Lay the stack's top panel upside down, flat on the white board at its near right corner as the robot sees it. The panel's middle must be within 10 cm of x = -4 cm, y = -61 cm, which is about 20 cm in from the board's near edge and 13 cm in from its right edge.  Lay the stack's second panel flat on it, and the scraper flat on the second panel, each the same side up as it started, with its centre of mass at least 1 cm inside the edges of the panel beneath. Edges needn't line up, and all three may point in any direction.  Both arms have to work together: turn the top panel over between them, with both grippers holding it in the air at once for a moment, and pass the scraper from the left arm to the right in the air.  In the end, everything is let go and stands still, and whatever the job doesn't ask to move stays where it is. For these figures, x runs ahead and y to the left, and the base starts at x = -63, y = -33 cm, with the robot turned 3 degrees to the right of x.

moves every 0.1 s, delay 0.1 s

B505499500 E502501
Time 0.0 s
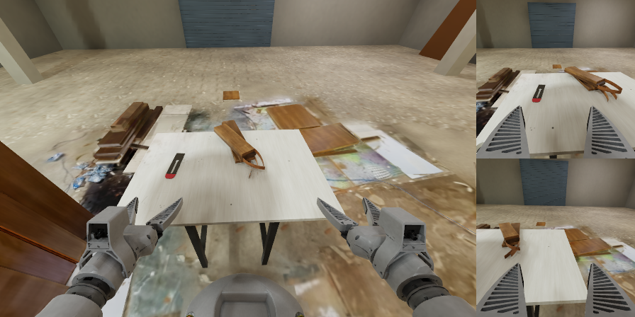C542 R576609328502536593600497499118e553560167 L444608328500536593600501499119e441555165 E500542

B510499503
B515499505
B519498505
B521498505
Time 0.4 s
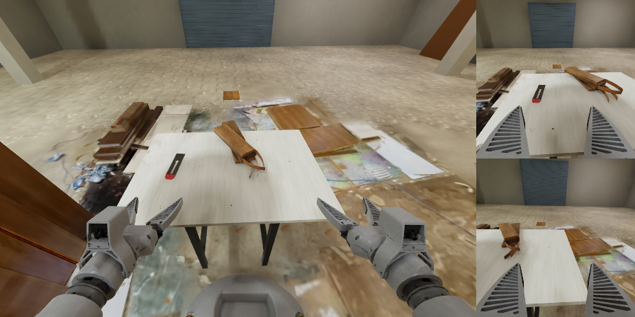C542 R575609330502536593600497499118e553560169 L443608328500536593600501500119e441555166 E500542

B521497506
B521497506
B521497506
B521497506
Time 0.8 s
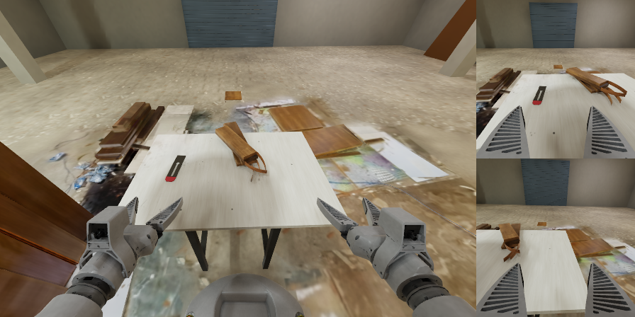C542 R577610325502536593600497499118e555561164 L445609325500536593600501500119e443556162 E500542

B521497506
B522497506
B522497506
B522496506
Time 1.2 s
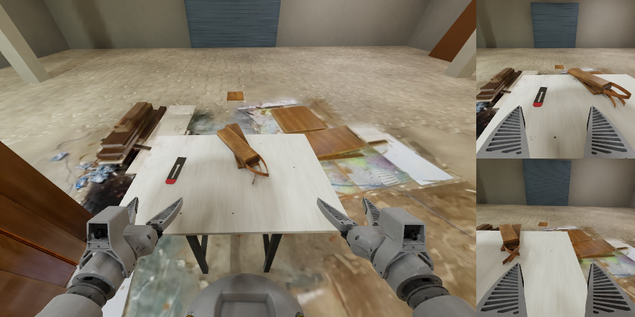C542 R576607327502536593600497499118e552558166 L444606327501536593600501499119e440553164 E500542

B521496506
B521496506
B521497507
B521497507
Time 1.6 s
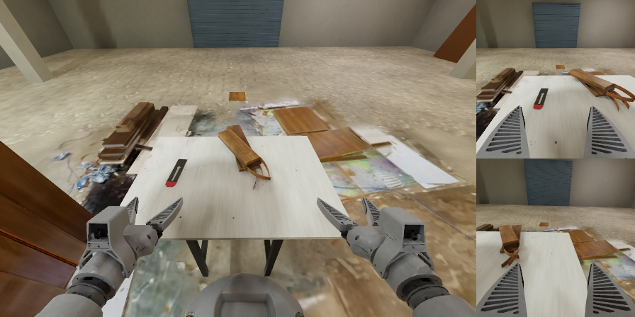C542 R576611328502536593600497499118e553561167 L444609327500536593600501500119e441556164 E500542

B521497506
B521497506
B522497506
B522497506
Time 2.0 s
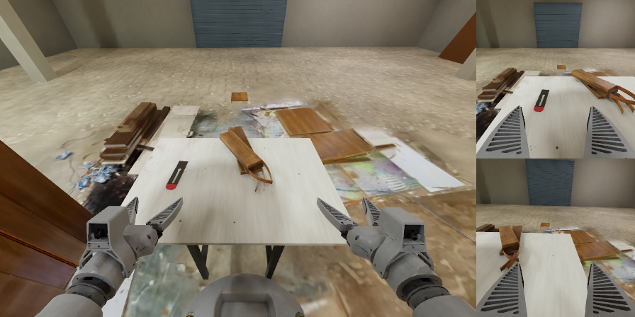C542 R577611323502536593600497499118e555561162 L445610322500536593600501500119e443557160 E500542

B522497506
B517497504
B511497502
B506498501
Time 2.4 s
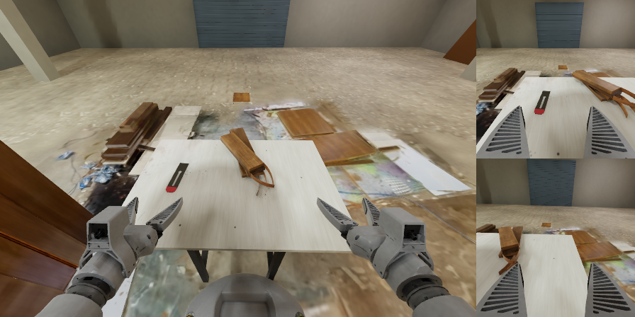C541 R576608325503536593600497498118e551558164 L444606326501536593600501498119e439553163 E500542

hold
hold
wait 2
R496501505499499500500
R492502511
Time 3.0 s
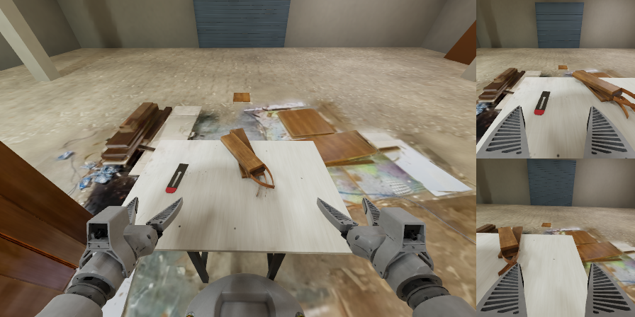C541 R576608325503537593600497498118e552561165 L444606325502536593600501498119e439553163 E500542

R482503525498496499500
R474505536496494499500
R467504547496493499500
R464503553496492498500
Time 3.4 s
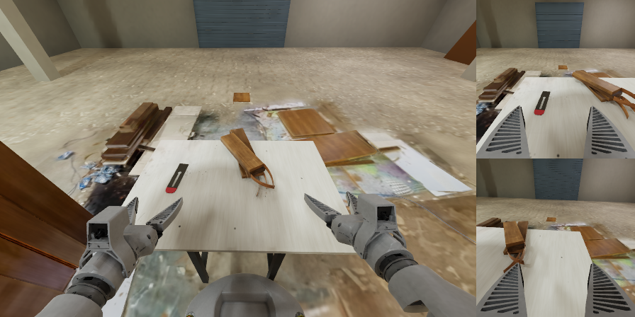C541 R566613336496543590600497505118e557577178 L444606325502536593600501498119e439553163 E500542

R464503556496491498500
R465503556496492498500
R464503556496492498500
R465503557496492498500
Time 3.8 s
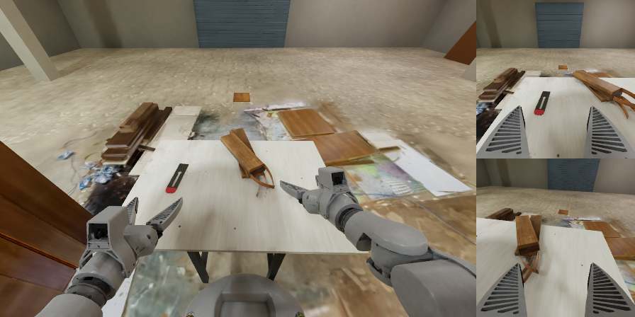C541 R551617356487551585598497518118e561599209 L444606325502536593600501498119e439553163 E500542

R465503557495492498500
R463503556495492499500
R462503556495492499500
R462506554494492499500
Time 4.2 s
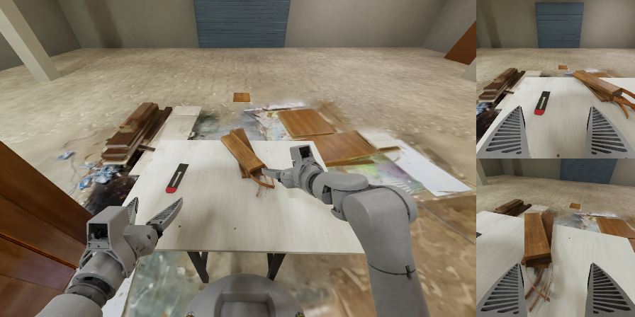C541 R536621378477557579596497529118e564604241 L444606325502536593600501498119e439553163 E500542

R465506554493492498500e535482589
R470505556493493496500e526474586
R469506561493493496500e513467584
R474500565496494497500
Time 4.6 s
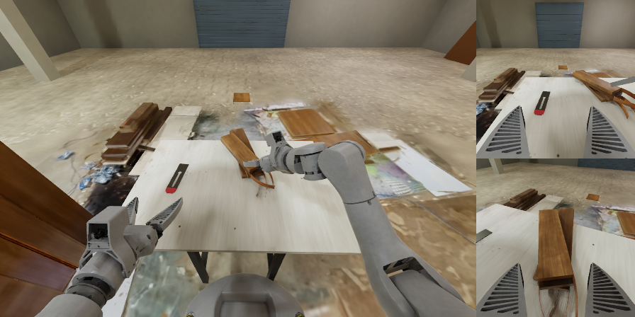C541 R520627397470566569591499541118e569597269 L444606325501536593600501498119e439554163 E500542

R472499555496494499500
R472499548496494499500
R481496536498496499500
R488495525500498500500
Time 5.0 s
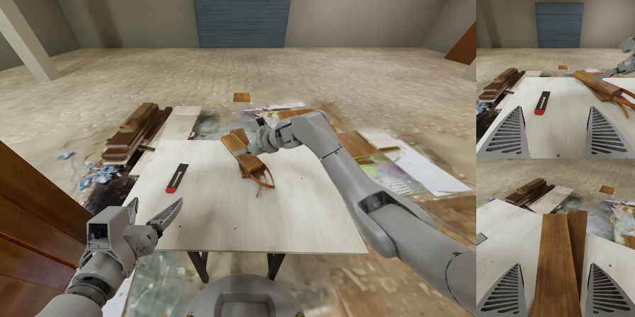C541 R510630414466571562587500548118e568586289 L444606325501536593600501498119e439554163 E500542

R494497513
R497498505e504495505
R498498501e505497503
R501499502
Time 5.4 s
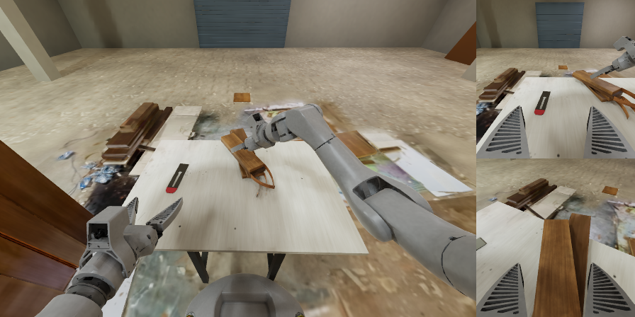C541 R508629417465571562587500549118e567582293 L444606325502536593600501498119e439554163 E500542

hold
hold
hold
hold
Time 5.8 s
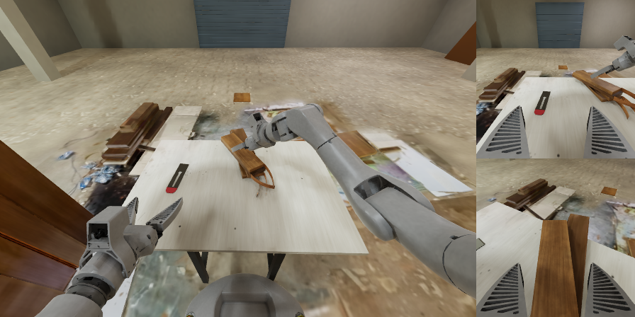C541 R508629417465570562587500549118e568582294 L444606325502536593600501498119e439554163 E500542

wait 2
R498504502500500500493
R497509505500500500493
R494518510
R493525515
R494521513
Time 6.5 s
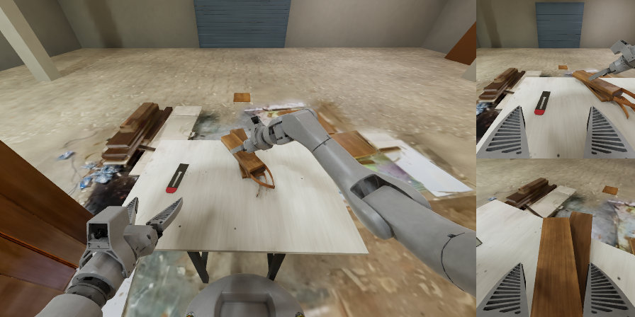C541 R506636420465571561587501549111e566581294 L444606325502536593600501498119e439554163 E500542

R496513510
R498505506
R500500503
R501498501
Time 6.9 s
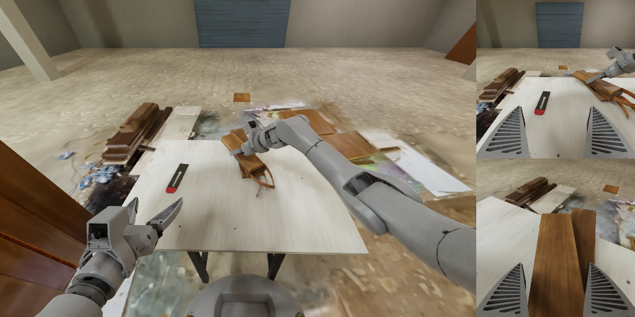C541 R505640422465571562587501549111e564580295 L444606325502536593600501498119e439554163 E500542

hold
hold
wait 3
R501501500500500500460 L500500500500500500493
R500501500500500500460 L500500500500500500493
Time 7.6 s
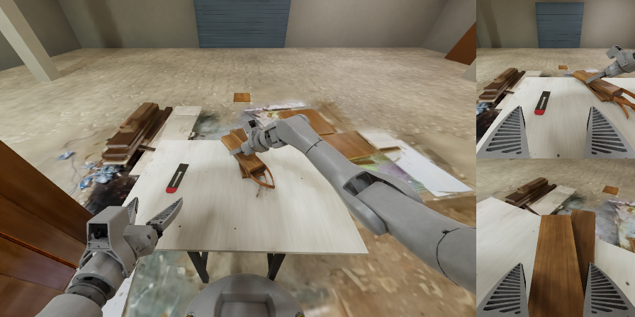C541 R505639423465570562587500549093e564580295 L444606325502536593600501498115e439554163 E500542

R500501500500500500460
R500501500500500500460
R500500500500500500460
R500500500500500500460
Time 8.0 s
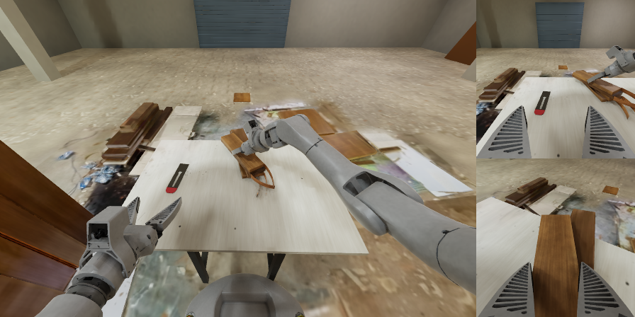C541 R505639423465570562587500549084e564580295 L444606325502536593600501498112e439554163 E500542

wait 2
R500493500 L504500503499501497500
R500486500 L508500506499501495500
R502470495499502505490 L519498514498502488500
R503457491498503511490 L527499520497504483500
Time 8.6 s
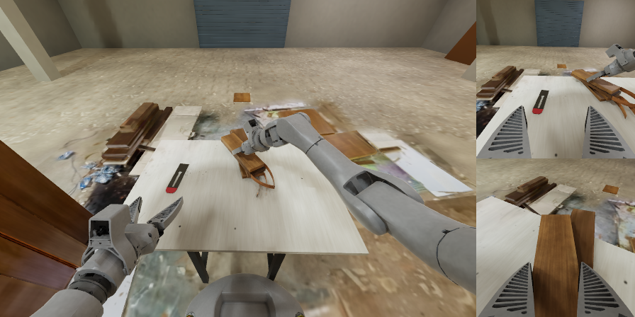C541 R505634422464570562588503548084e565581294 L447608327506539592600493497112e440560166 E500542

R507467480496505518490 L534497528496505478500
R510482472494506523490 L539496532495506475500
R511493467493507525490 L542493536495506473500e509569560
R511497466493507525490 L543492537496506473500e511562567
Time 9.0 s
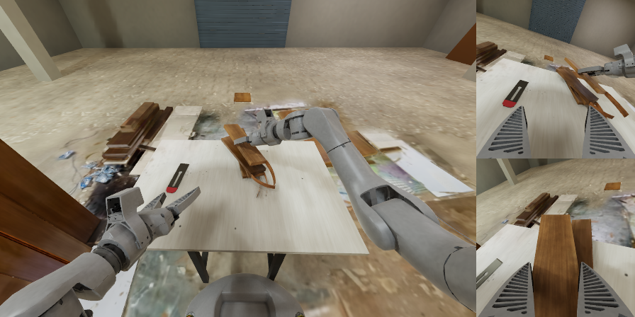C541 R509621414449560562586532539084e570587287 L462609337526542587591460492112e444581182 E500542

R509498466493507525490e514526461 L542494537496506474500
R508497466493507526490e512523460 L542494537495506473500
R514495470493508525490 L543493537495506473500e516532567
R512495469493508525490 L544491537496507472500e498520554
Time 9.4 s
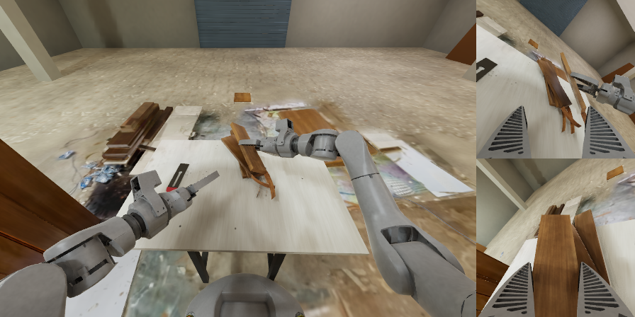C541 R515618402437545564572564526084e572596272 L479609350548536580570429490112e451599207 E500542

R507493467494507526490 L539497534495506474500
R508492468494507527490e497516455 L539499533494506474500
R509492468493507527490e495513455 L542495533494507473500e498508542
R512493469493508526490 L542495533494507473500e493505539
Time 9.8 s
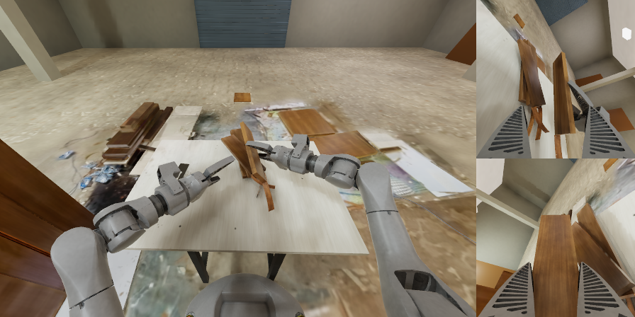C541 R519614390431525568546588514084e570602256 L496609363566522572538408493112e452604226 E500542

R511491470494508526490 L537497534494505474500
R509490469494508527490 L536497533495505475500
R509491473494507523490 L534493531497504480500e489500531
R508493477495506520490 L531494529497503486500e485499527
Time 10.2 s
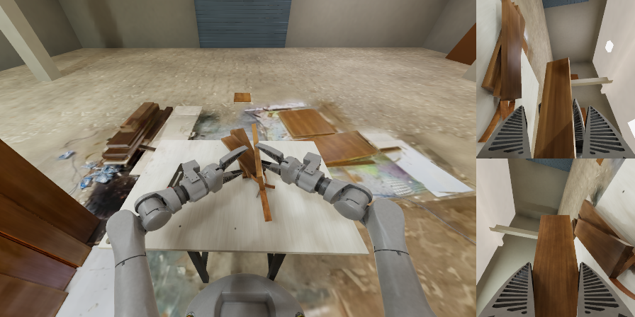C541 R523610379433507574514599503084e564605242 L512609374576504565507400499112e450605239 E500542

R506494485497504514490 L524498527498500493500
R505495490498503510490 L523497527500499497500
R503495496499501505490 L519499522e492497518
R502496499 L514501517e487497514
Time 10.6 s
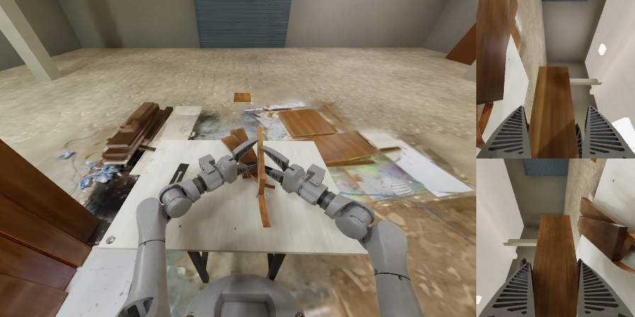C541 R524609375435501576501600500083e560605235 L523608383577501564501400500112e448605248 E500542

R502496500 L502501510
R501496500 L498497505
R501496500 L499495502
R501496500 L499495502
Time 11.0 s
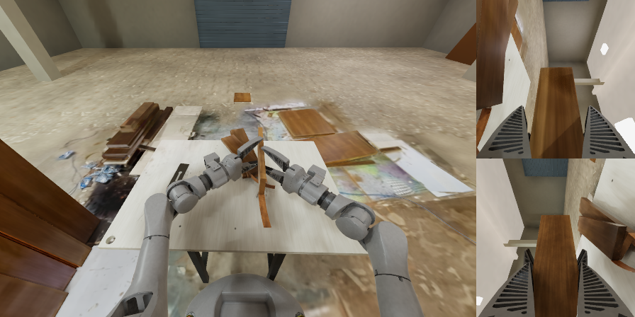C541 R525609375435501576500600499083e560605235 L524610385576502565502400500112e446604250 E500542

R501497500 L499495502
L500497501
hold
hold
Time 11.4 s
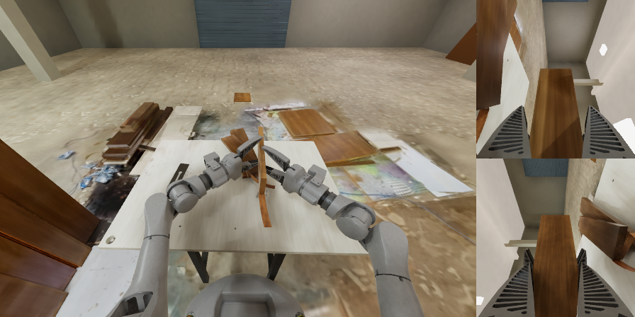C541 R525608375435500576500600500083e560605235 L524609386576501565501400500112e446604250 E500542

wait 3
L500500500500500500460
L500500500500500500460
L500500500500500500460
L500500500500500500460
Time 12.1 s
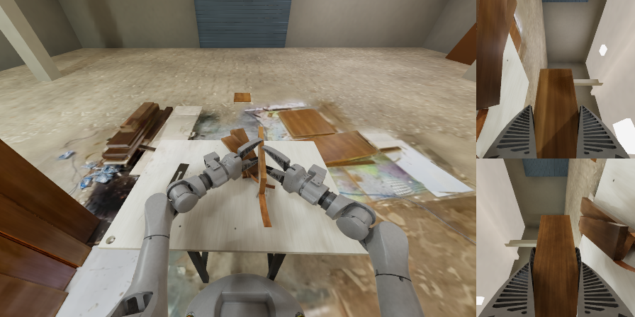C541 R525608375435500576500600500083e560605235 L524609386576501565501400500085e446604250 E500542

L500500500500500500460
L500500500500500500460
hold
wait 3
R500500500500501500529
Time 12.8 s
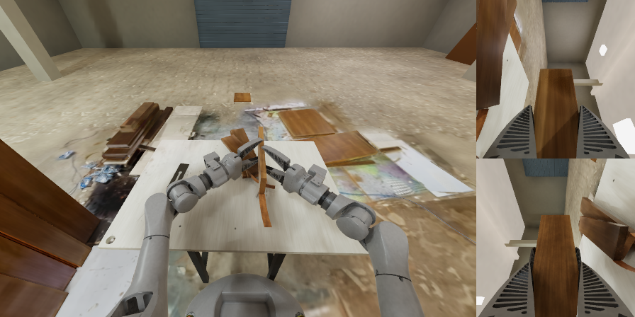C541 R525608375435500576500600500083e560605235 L524609386576501565501400500085e446604250 E500542

R500500500500501500529
R500500500500500500527
R500503499500500500505
R500503499
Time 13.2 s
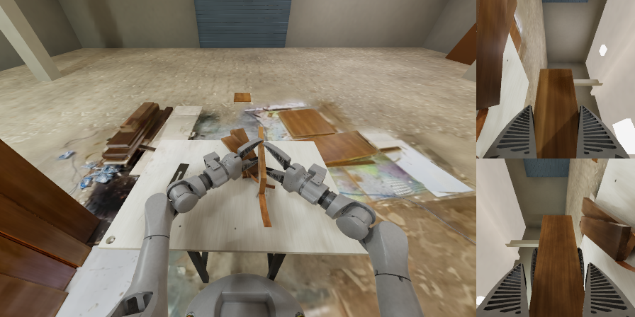C541 R525607375435499576499600501110e559605235 L524609386576501565501400500085e446604250 E500542

R499503499
R499503499
R504502495
R508501490
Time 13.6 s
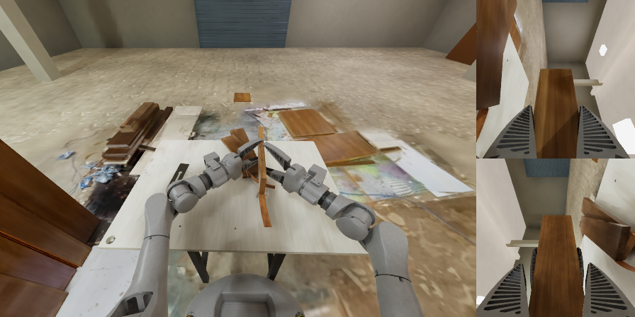C541 R525608374435500576500600500110e560605233 L524609386576501565501400500085e445604250 E500542

R520499478
R528498467 Le491499501
R541499467501498493500 L503501498501501502490e488499502
R549499471503497487500e551494478 L502505498502502505490
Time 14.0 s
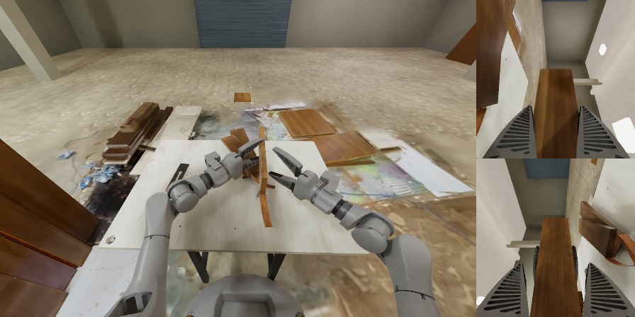C541 R537608365436501576502600501110e568604228 L525609386576501564502400500085e444604251 E500542

R550497487505497480500e562490491 L511507495505504510490
R550497500506496475500 L518510492507506515490
R549494509507496474500 L523516490509507520490
R546492512507495474500 L525518489511509523490
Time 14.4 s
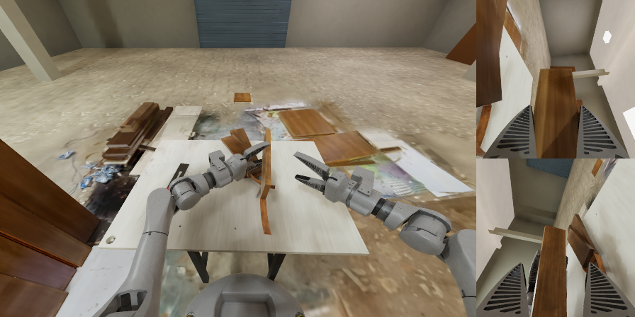C541 R558607362435516574533594508110e589599227 L532612382581509558518402491084e440603254 E500542

R545491514507495474500e557474514 L526518488513509525490
R546490515507496474500e557468510 L524518490513509525490
R548494514506496474500 L525517490513509524490
R549495513506496474500 L524518491513509525490
